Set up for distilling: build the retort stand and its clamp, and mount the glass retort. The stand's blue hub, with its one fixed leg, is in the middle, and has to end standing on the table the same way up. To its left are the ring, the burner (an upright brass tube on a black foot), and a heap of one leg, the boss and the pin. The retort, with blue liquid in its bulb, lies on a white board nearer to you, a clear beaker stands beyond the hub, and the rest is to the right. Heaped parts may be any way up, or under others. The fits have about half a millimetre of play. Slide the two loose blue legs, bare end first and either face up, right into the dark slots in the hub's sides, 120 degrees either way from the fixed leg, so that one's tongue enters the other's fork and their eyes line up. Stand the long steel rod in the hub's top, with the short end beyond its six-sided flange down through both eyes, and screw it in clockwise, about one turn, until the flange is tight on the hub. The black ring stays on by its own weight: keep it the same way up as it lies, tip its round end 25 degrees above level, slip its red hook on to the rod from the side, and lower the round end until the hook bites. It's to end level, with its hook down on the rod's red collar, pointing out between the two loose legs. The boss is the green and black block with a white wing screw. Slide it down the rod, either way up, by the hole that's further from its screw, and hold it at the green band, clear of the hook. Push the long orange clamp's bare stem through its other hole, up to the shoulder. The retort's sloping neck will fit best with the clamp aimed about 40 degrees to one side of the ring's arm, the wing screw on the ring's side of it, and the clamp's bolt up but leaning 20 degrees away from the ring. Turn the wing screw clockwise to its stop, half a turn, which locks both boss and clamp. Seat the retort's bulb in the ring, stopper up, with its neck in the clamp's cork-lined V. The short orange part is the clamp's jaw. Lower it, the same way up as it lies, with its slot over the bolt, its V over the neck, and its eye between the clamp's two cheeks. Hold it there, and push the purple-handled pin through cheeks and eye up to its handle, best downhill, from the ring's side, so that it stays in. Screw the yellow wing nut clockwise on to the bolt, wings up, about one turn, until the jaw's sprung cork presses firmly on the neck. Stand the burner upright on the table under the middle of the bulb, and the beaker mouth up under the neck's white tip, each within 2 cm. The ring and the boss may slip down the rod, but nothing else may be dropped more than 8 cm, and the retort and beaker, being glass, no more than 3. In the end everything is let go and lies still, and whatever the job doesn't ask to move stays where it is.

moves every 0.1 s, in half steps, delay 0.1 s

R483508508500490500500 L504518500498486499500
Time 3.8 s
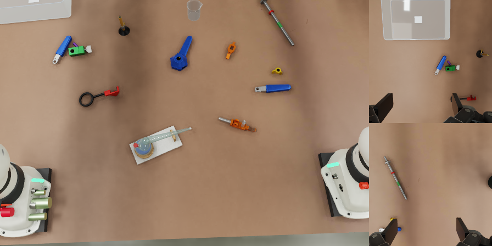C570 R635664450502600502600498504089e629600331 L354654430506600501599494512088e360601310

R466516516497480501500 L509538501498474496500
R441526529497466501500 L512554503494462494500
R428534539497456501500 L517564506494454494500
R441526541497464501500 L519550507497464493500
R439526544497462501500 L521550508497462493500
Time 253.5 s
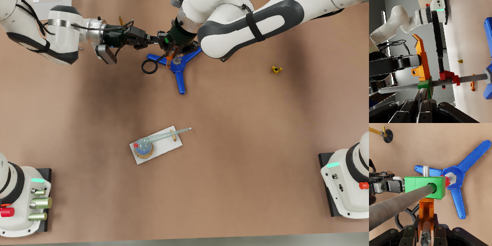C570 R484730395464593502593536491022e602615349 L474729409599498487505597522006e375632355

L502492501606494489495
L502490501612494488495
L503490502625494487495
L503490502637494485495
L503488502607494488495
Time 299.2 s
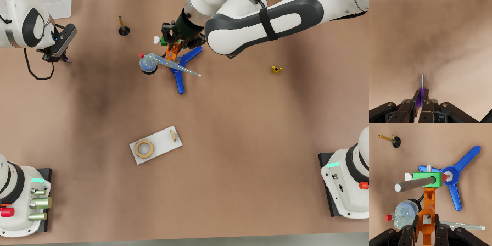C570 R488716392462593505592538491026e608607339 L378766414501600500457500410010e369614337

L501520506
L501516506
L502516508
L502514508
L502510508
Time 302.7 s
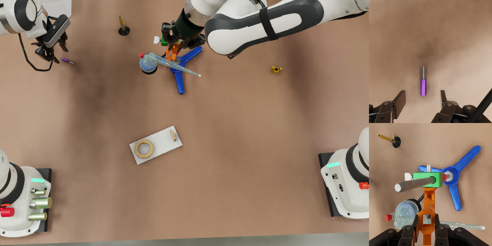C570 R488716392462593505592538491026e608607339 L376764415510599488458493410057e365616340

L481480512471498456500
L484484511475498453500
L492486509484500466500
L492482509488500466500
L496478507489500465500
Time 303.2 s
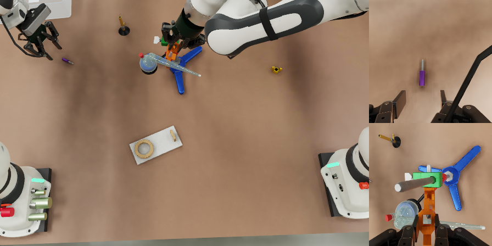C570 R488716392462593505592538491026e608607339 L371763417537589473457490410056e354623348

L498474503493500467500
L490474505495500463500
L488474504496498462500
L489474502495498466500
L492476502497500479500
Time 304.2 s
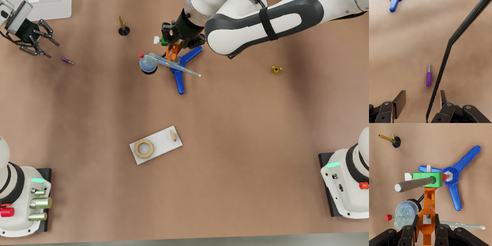C570 R488716392462593505592538491026e608607339 L370762420563572473458503409056e341632353

L493486489495502504500
L492488490
L494492491
L496494495
L499498494
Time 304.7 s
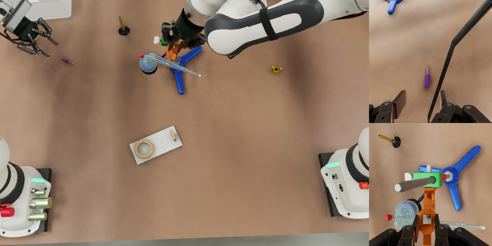C570 R488716392462593505592538491026e608607339 L369760419562572470456501410056e342631352

L500500496
L500502496
L500502496
L500502496
hold
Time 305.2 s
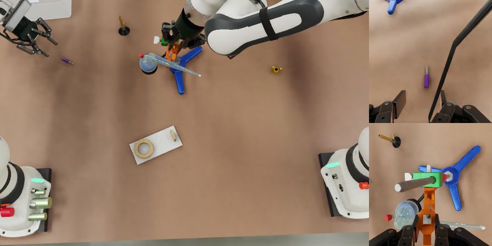C570 R488716392462593505592538491026e608607339 L369760419562572470457500410056e342631352

hold
hold
hold
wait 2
L512508496502500501472
L525516490502500501472
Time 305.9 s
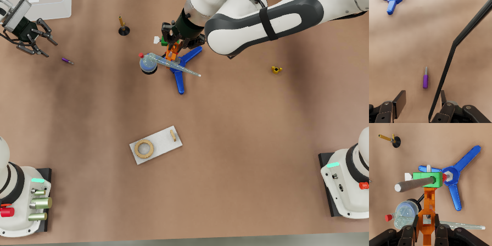C570 R488716392462593505592538491026e608607339 L369759419562572470457500410056e342631352

L536522488504500500475
L545524488504500500485
L538520493504498500495
L531522500e497502501
L521522504e492506502
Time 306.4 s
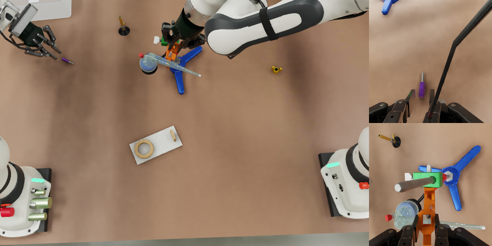C570 R488716392462593505592538491026e608607339 L373762415562572469456499410027e343630352

L515520507
L510522506
L507524507
L510528506
L511526509
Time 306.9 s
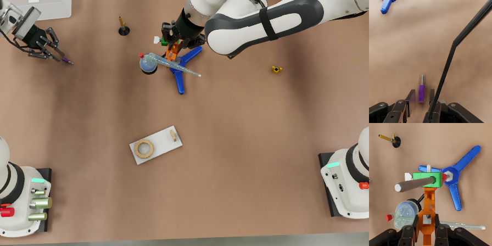C570 R488716392462593505592538491026e608607339 L376764414562573470457500410027e342630352

L510526511e480520509
L509524513e479520508
L507524511
L505522510
L505522510
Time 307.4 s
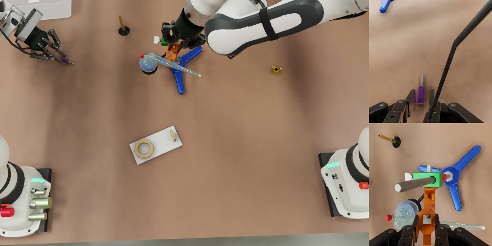C570 R488716392462593505592538491026e608607339 L377766414562573470456500410027e341631352

L507522511
L507520511
L505520510e484516506
L505518510e484516506
L504516512
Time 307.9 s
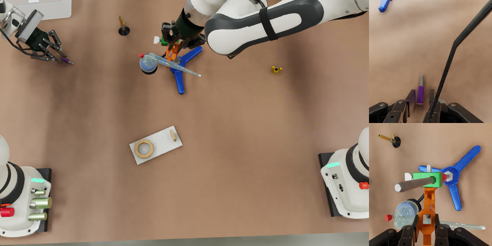C570 R488716392462593505592538491026e608607339 L377767414562573470456500410027e340632352

L504516512
L504516512
L505514510
L504510509
L500504507
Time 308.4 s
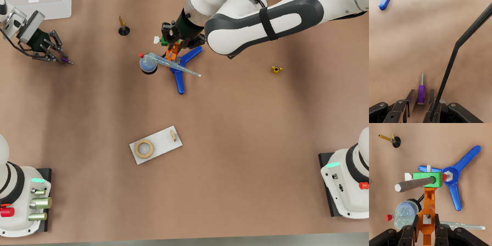C570 R488716392462593505592538491026e608607339 L378768414562573471457501410027e338633352

L500504507
L498504506
L498504506
L498504503
L499504502
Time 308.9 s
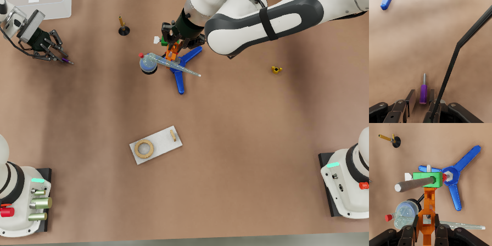C570 R488716392462593505592538491026e608607339 L378768415562573471457501409027e338633352

L499504502
L498504499
L498504499
L498504499
L498504499
L498504499
L498504499
L498504499
L498504499500502500473
L498504499500502500473
L500506500500502500476
L499506497500502500487
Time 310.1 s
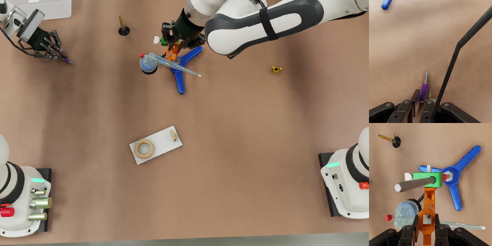C570 R488716392462593505592538491026e608607339 L378768416562573471457501410012e338633352

L499506494500500500489
L499506494500500500489
L499506494500500500489
L499506494
L499506494
L499506494
L499506494
L499506494
L499506494
L499506494
L499506494
L499506494
L499506494
L499506494
L499506494
L499506494
L499506494
L499506494
L499506494
L499506494
L499486494
L500466493
L524438489494498506490
L547410485487494513490
L583390477484492518490
L608382464482492521490
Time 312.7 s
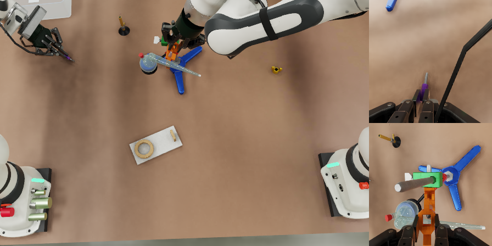C570 R488716392462593505592538491026e608607339 L381765417561574471460498408011e340631352

L610390454482492521490
L602404448482492521490
L587418449483490520490
L552440455489492514490
L550444458489492514490
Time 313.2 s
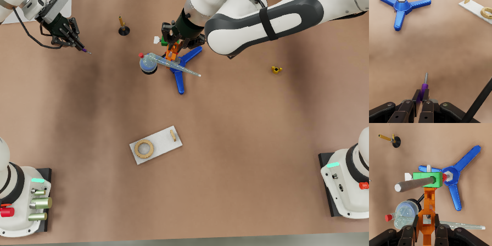C570 R488716392462593505592538491026e608607339 L400751416554577467465486408011e351623347

L555442459489490514490
L568436460488488516490
L554446461490492512490
L558442461491492514490
L559440459490490515490
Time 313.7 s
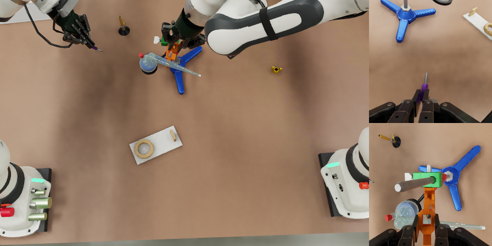C570 R488716392462593505592538491026e608607339 L413744413550579465472477407011e357619344

L568436460489488517490
L551446461491492514490
L552444462493492515490
L556444464493490515490
L566438464492490516490
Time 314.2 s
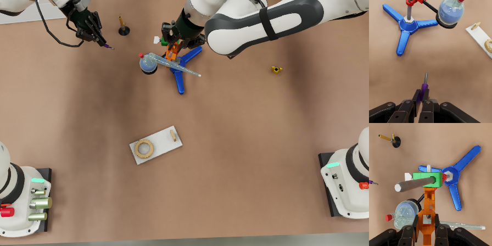C570 R488716392462593505592538491026e608607339 L425737411546581464479471407011e362616341

L549448467494492513490
L554444471494492513490
L556442472491490514490
L566438471491488514490
L550448473492492512490
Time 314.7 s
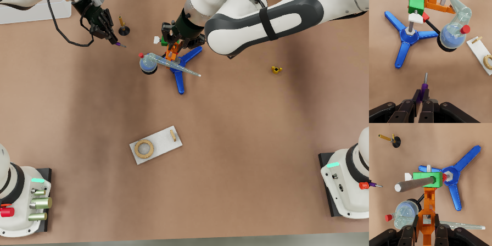C570 R488716392462593505592538491026e608607339 L435731409543583464487466407010e367614338

L553444469492492512490
L555442469492492512490
L566436466491490514490
L549444467492494512490
L553444465492494512490
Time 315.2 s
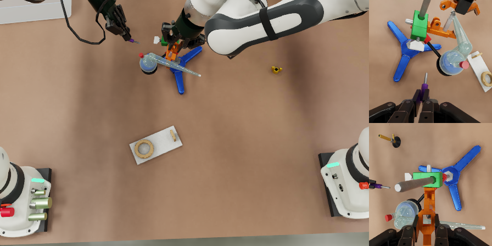C570 R488716392462593505592538491026e608607339 L450724407540584465496463407010e371614337

L556442467492494509490
L561442468492492509490
L548450469493496507490
L545462470492496509490
L540474471492494509490
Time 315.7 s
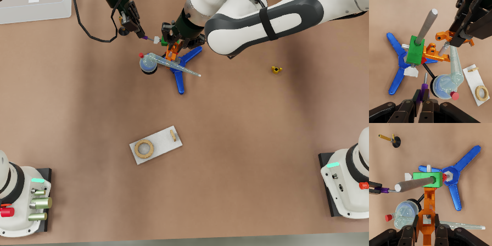C570 R488716392462593505592538491026e608607339 L461718405539585465502461408010e375614336

L538480474492494509490
L535484475492494509490
L526486478493496507490
L516494482495498504490
L507500485
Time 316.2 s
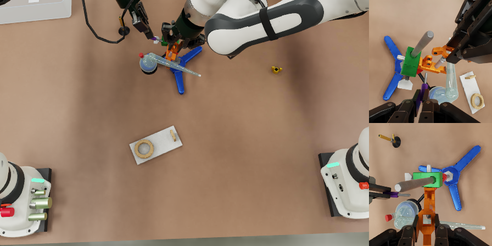C570 R488716392462593505592538491026e608607339 L468716403536586465509459409010e378614336

L504504486
L505506489
L506508490
L508506491
L506500490
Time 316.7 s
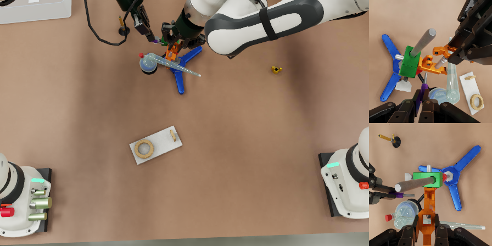C570 R488716392462593505592538491026e608607339 L469719402536586463509458410010e378615337

L505494492
L504490490
L503488492
L503488492
L501490491
L498490492
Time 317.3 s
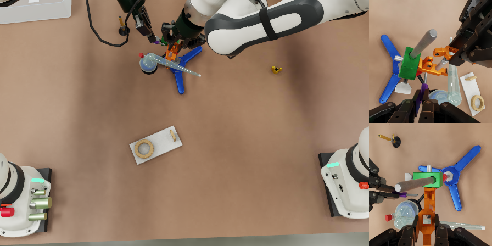C570 R488716392462593505592538491026e608607339 L470720402536586463509458410010e378616338

L494492494
L493494496
L493496496
L493498493
L494500491
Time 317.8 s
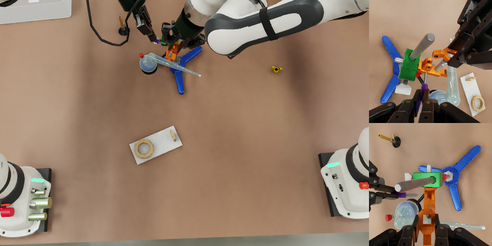C570 R488716392462593505592538491026e608607339 L470719402536586464509459409010e379615337

L496502491
L498500492
L500500493
L500498496
hold
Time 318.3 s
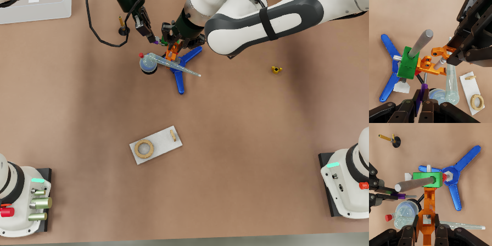C570 R488716392462593505592538491026e608607339 L469719401535586464509459409010e379615337

hold
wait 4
R501502498
R499504497499500497490
R499506497
R498508499
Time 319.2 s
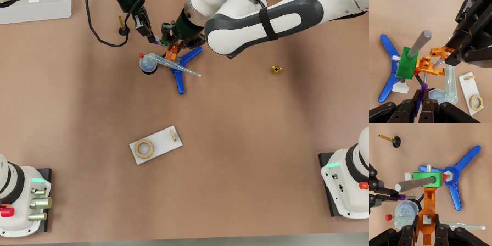C570 R488716392462593505592538491026e608607339 L469719401536586464509458410010e379615337

R500510500
R501510503
R500510504
R498510506
R497510505
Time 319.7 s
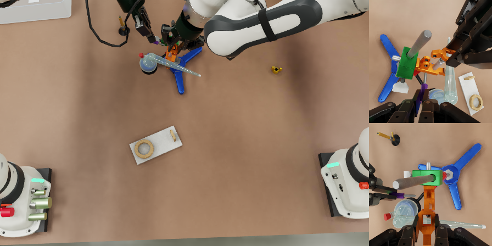C570 R488717391463593505592538491026e607607340 L469719401536586464509458410010e379615337

R497510505
R497510505
R496510507
R496510510
R496510510
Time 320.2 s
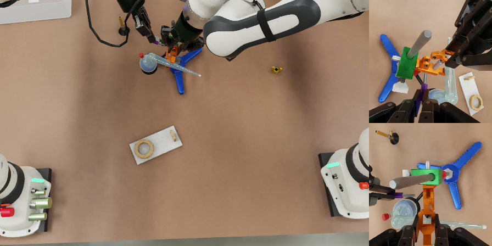C570 R488719391463593504592537491026e607607340 L469719401536586464509458410010e379615337

R496510510
R496508510
R497506508
R497504508
R497502508
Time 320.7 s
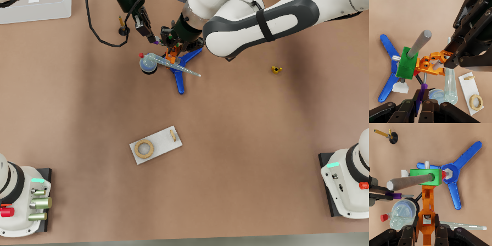C570 R488720391463593503593537491026e607608341 L469719401536586464509458410010e379615337

R496502507
R497502505
R498502503
hold
hold
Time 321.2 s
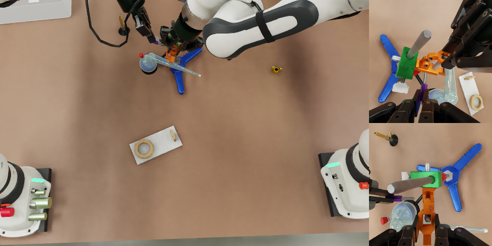C570 R487720392464593505593537491026e606608341 L469719401536586464509458410010e379615337

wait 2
R498502499 L502500501500498500490
R498504499500502500490 L502498501501496498490
R498506499
R498510499498504499490
R498510499
R497508498
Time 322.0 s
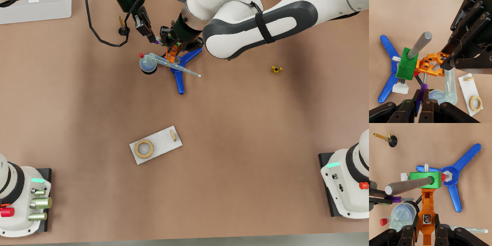C570 R487721392464593505593536489026e606609341 L470719401537586463509457410010e379615337

R498506499498506499490
R499504502497510501490
R499502502500504500490
R500502500503496499490
R500504500503490499490
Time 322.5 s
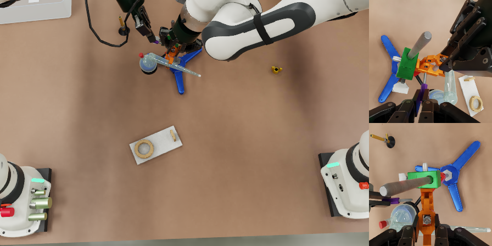C570 R486722392464593506592536486026e605609342 L470718401537586464510458410010e379615336

R500504500506486499490
R500504500503490499490
R500504500500496500490
R497506501
R497508501
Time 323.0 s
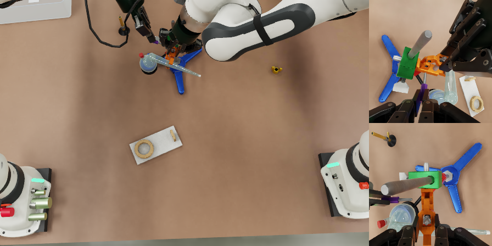C570 R486722392465593506593536490026e605609342 L469719401537586465510459410010e378614336

R497510501
R497510501
R497510501
R497510501
R499506502
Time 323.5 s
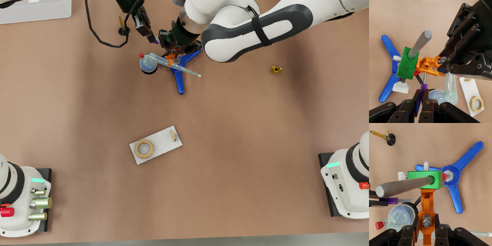C570 R486724392464593506593536490026e604610343 L469719401537586465510459410010e378614336

R499504502
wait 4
L502502501
L504502500
L506504502
L507504500
L509504501
L509506501
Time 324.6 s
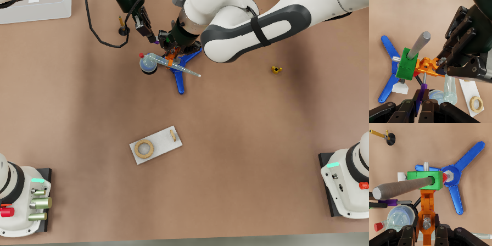C570 R485725392464593505593536490026e604611344 L470718401537586465510459410010e378614336

L511506502
L511508502
L511510502
L512510503
L512510503
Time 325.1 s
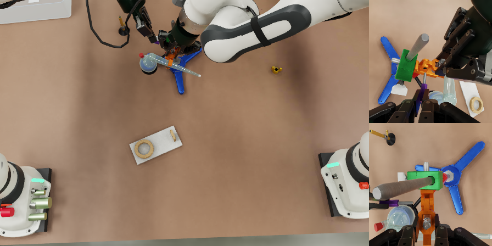C570 R485725392464593505593536490026e604611344 L470718401537586465510459409010e379614336

L512510503
L514510504
L515510502
L515510502
L517510504
L516510505
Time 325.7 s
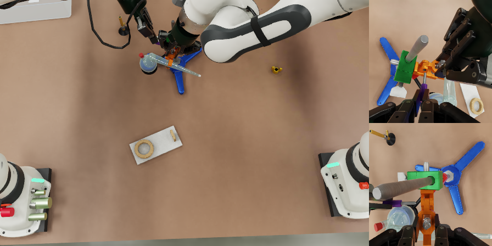C570 R485725392464593505593536490026e604611344 L471719400537586465510459409010e379615336

L516510505
L516510505
L518508505
L518508505
L517508506
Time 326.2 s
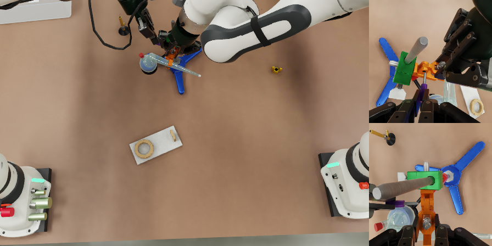C570 R485725392464593505593536490026e604611344 L472720400537586465510459410010e379615336

L519510507
L519510507
L516508508
L516508508
L516508508
L516508508
L516508508
L516508508
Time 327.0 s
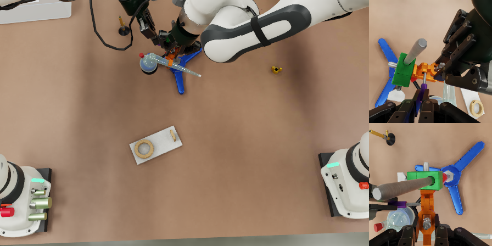C570 R486725392464593505593536490026e604611344 L473720400537586465510458410010e379615337

L514508509
L513506506
L508502505
L501498506
L492494505
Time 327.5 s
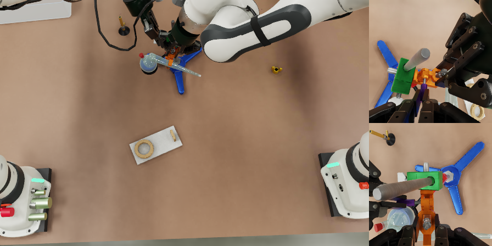C570 R486725392464593505593536490026e604611344 L476722400537585464510458410010e381617339

L490494505
L488494504
L488494504
L488494504
L488494504
L488494504
L489494502
R500502496 L492496502
R500502496 L496498502
R500502496 L502500501
R500502496 L504502500
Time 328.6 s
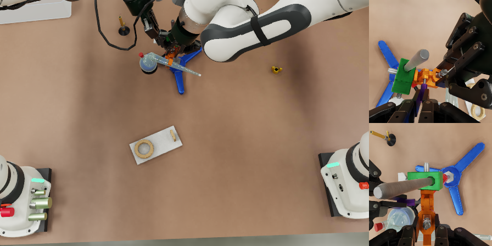C570 R485725393464593506593536490026e604611344 L476721401537586464510458410010e381617339

R500502496 L507502500
R500502496 L510504499
R502502497 L514506500
R502502497 L517506499
R502502497 L520508498
L523510498498498499490
L522508500
L522508500
L522508500
L522508500
L522508500
L522508500
